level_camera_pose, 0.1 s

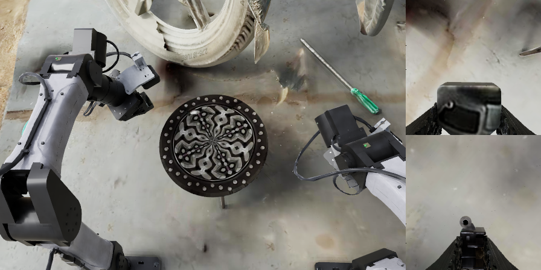R 277 750 233, 35 90 26, 60 1 -80, 18. L -211 707 385, 33 92 22, 55 0 -83, 44. Camera 854, -8 92 39, 100 8 0
R569687308535590526560501420018 L447677346533592522555500417044

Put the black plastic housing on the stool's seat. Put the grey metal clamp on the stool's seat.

R564679308531590531573499431000 L448660341536590523555499417000
